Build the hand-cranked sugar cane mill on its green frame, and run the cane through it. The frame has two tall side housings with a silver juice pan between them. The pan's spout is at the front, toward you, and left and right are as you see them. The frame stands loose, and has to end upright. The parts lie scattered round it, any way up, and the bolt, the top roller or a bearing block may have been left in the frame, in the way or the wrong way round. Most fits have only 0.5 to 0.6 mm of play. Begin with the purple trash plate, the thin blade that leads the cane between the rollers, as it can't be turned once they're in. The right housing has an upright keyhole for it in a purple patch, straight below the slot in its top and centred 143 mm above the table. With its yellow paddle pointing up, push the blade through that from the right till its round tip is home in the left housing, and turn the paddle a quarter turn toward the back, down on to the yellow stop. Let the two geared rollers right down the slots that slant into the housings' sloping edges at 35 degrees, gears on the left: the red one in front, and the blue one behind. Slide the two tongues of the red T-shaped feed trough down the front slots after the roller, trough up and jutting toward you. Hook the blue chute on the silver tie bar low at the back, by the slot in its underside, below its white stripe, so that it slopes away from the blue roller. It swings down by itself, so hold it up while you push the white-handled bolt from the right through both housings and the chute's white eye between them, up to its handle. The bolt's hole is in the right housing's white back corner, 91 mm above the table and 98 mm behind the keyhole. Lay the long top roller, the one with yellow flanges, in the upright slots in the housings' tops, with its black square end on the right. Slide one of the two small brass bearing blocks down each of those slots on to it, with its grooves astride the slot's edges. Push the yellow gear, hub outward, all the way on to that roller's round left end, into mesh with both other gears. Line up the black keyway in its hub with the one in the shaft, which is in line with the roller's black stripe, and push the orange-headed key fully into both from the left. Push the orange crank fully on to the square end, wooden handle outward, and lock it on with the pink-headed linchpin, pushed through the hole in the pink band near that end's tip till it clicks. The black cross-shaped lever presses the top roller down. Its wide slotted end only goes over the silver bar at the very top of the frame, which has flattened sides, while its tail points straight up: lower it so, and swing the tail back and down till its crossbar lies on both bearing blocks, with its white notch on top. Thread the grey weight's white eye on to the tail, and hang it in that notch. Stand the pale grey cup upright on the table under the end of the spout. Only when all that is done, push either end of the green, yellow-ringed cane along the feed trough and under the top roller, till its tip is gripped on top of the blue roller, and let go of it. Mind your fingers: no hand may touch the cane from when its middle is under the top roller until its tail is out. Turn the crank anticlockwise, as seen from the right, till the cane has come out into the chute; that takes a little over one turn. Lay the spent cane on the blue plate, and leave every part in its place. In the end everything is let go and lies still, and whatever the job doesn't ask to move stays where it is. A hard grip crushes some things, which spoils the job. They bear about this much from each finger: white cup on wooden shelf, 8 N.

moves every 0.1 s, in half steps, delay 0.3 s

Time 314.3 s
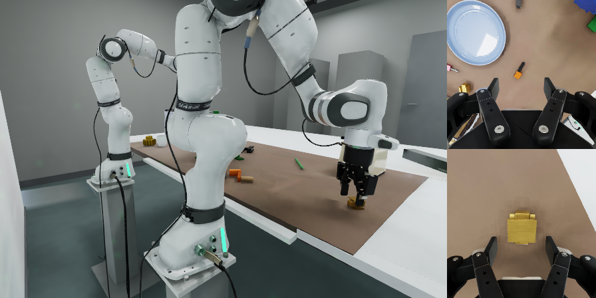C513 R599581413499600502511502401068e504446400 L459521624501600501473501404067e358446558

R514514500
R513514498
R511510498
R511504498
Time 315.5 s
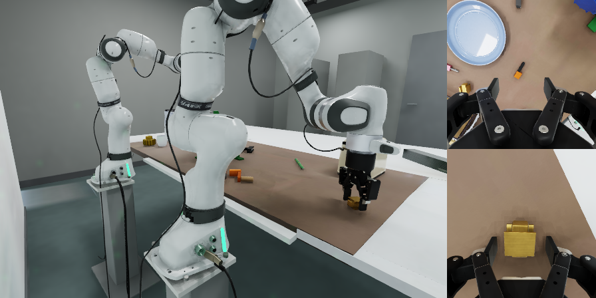C513 R601584413500600500512500401068e508447405 L459521624501600501473501404067e358446558

R494498502
R495498503
R497496502
R497496502
R497496502
R499496503
R499496503
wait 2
R498500501500500500460
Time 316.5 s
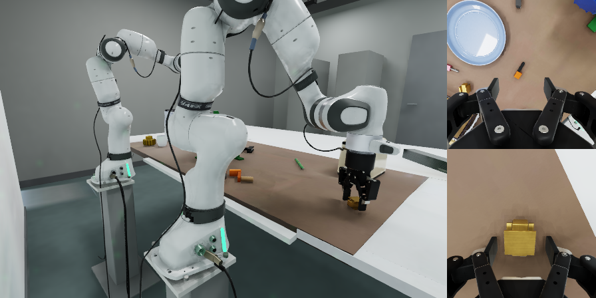C513 R601584413499600500512500401068e508447405 L459521624501600501473501404067e358446558

R497500499500500500460
R497502499500500500460
R497502499500500500460
R499502498498500501463
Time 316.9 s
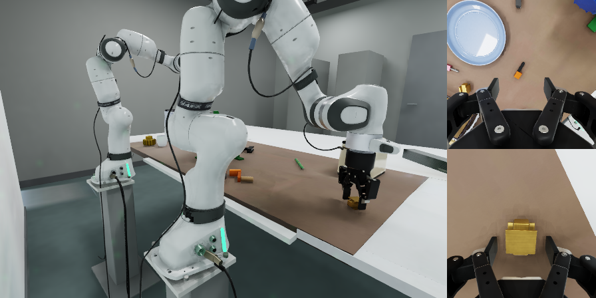C513 R601584413499600501512501401068e508447405 L459521624501600501473501404067e358446558

R499502498498500501463
R499502498498500501463
hold
hold
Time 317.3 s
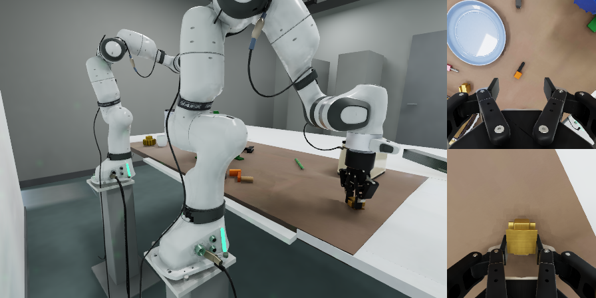C513 R601584413499600501512501401037e508447405 L459521624501600501473501404067e358446558

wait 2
R499486498
R499470498
R499436498
R507404500
R511410502503502493490
R514430503504504492490
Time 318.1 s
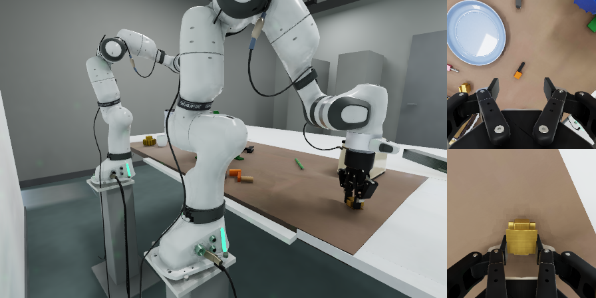C513 R600584413498600500513500401037e507447404 L459521624501600501473501404067e358446558

R512458499503504493490
R508480497
R508492497
R509494499
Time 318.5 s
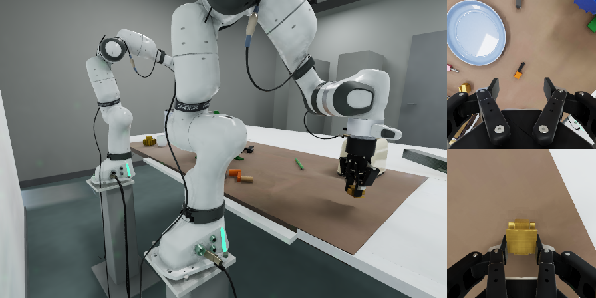C513 R599574413497600500513500401037e502446397 L459521624501600501473501404067e358446558

R509494499
R509494499
R509494499
R509496499
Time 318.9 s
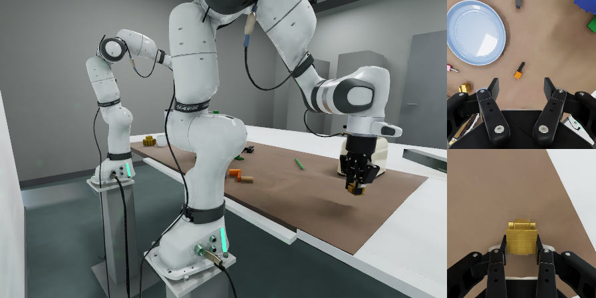C513 R599572413498600500512500401037e500446396 L459521624501600501473501404067e358446558

R507496500
R503498501
hold
hold
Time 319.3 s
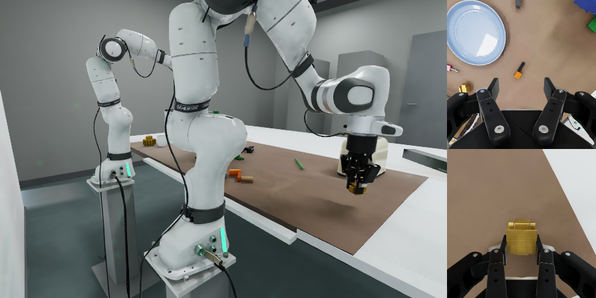C513 R600572413499600500511500401037e500446396 L459521624501600501473501404067e358446558

hold
R475488513506490501490 L497494475492494503477
R450474527510480500490 L495490450483488504477
R427464538514472500490 L495484429477482506480
R428468533516476501490 L500484437480486502495
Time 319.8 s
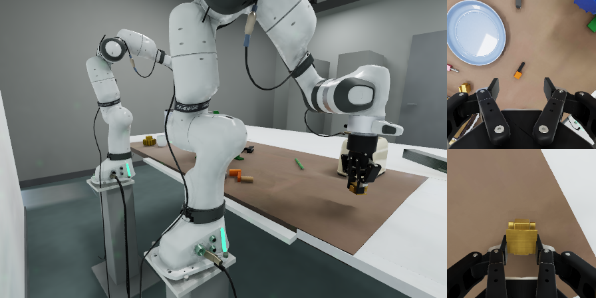C513 R601572413499600500511500401037e500446396 L459521624501600501473501404067e358446558

R417464535518472502490 L503482430478484500500
R412464534518470502490 L503482423476482500500
R404462537518466502490 L503482413471480500500
R421472530514472503490 L503486430476484500500
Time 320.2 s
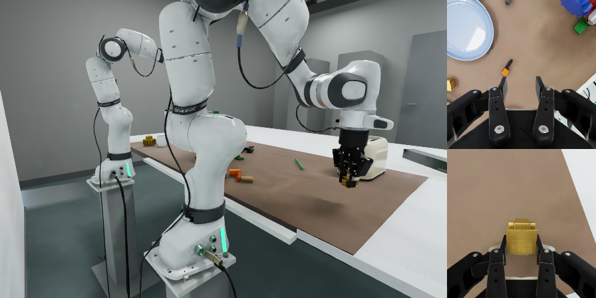C513 R595567417500600503521503402037e493446389 L457520617497600494481494402044e358446557

R419470531516472501490 L505484429476484500500
R416470533516470501490 L504482424474482501500
R408466539517466503490 L503480413470480502500
R424474530514472503490 L505482429476484500500
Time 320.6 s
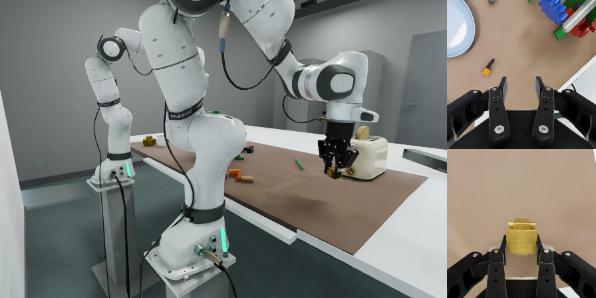C513 R586562421499600509532509406037e484448380 L457518608496599485489485402044e357446556

R421472533516470501490 L505482429476484500500
R416470533516468501490 L503480423474482501500
R408468539517464503490 L502478411471480500500
R423476533514472503490 L503484430477484499500
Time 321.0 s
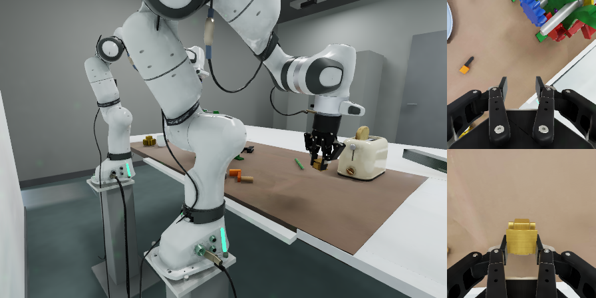C513 R576557427498599515545514412037e474452371 L456516597495596473499473404044e356446556

R420472538517472503490 L502484428476484500500
R414470544518470502490 L499484421474482501500
R404464551521464502490 L497484410470478502500
R418472547519472504490 L497488429476482500500
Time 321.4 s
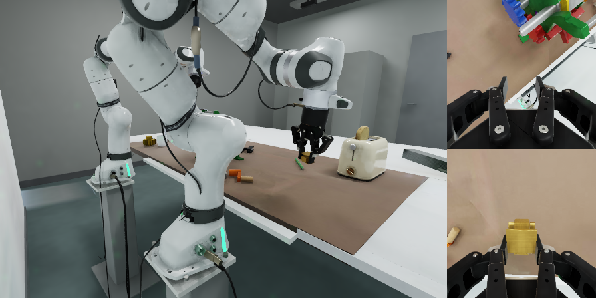C513 R567552430496598519556517419037e467458363 L456513588496593463508464407044e355446555

R414468552521470505490 L496488427476482500500
R408468553522468507490 L494486421476480500500
R400462559523462506490 L497482410471478500500
R419470551521470505490 L497486429477482499500
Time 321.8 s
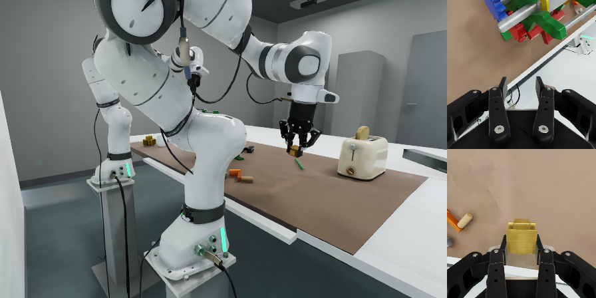C513 R559548433496598521565519426037e461463358 L456511579497589454516455412044e354446554

R414468552521468505490 L496486427476482500500
R408466553522466507490 L494484421474480501500
R397462559522462507490 L495480411470478502500
R416470548519470506490 L496484430477482499500
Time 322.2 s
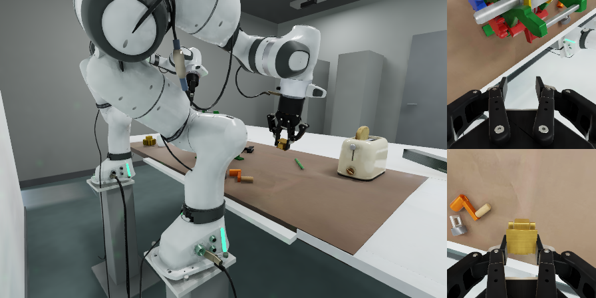C513 R549543439493596526574523437037e457471351 L455509569499583445525447419044e350447551

R415468549521468505490 L495484429476482500500
R409466551522466507490 L496482423474478501500
R398460556522460507490 L496478413470476502500
R415468546519468506490 L497484432477482499500
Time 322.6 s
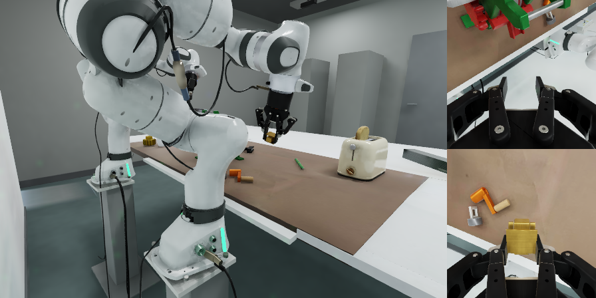C513 R540538444490595530582525448037e456477345 L454507559502577436533439428044e347447549

R411468547519466506490 L496484430477480499500
R407466549522464507490 L498480426476478500500
R396462554522460507490 L498478416471474500500
R389458557522458507490 L500482412471474500500
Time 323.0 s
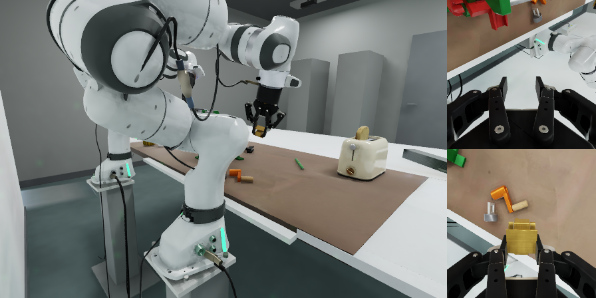C513 R531534449487593534588527461037e457483340 L453505549505570429541434438044e343448546

R387456558522456507490 L502486414473474499500
R388456555522456507490 L503490416476474500500
R388458555522456507490 L507502422482478498500
R390458556523456506490 L512514429488484496500
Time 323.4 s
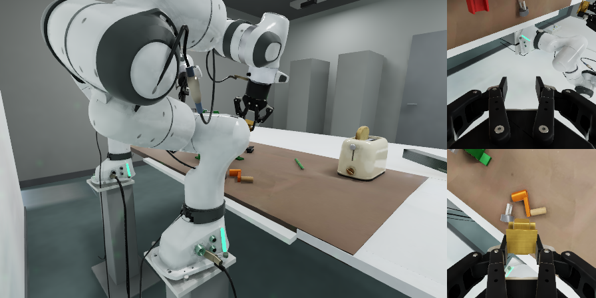C513 R521529456482591538593528476037e461487336 L452502538510561422549428450044e338450542

R393456556522458504490 L516520435491488494500
R393456559522458504490 L515514455493490493500
R394456561523458506490 L512504475494490495500
R395456560522458507490 L510494490494490495500
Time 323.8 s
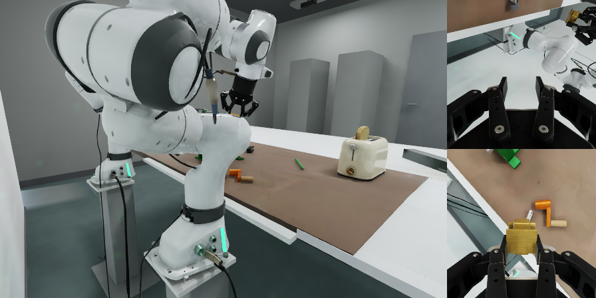C513 R509524462477589540596528493037e468489332 L452503528514556419553426458044e333452539

R398456560522456507490 L509488496494490495500
R398458563519456506490 L511488495493492493500
R402460562517456508490 L509488496493492493500
R404464568516458506490 L508492497495494493500
